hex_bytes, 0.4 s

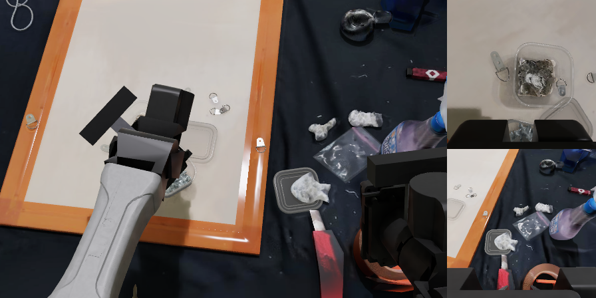R 200 673 202, -9 70 71, 99 -1 13, 28. L -93 802 331, -23 87 44, 66 -19 73, 2. Camera 836, 0 91 42, 100 0 0

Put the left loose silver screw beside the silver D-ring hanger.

8008008008008008009E49048726017257FD791FFF
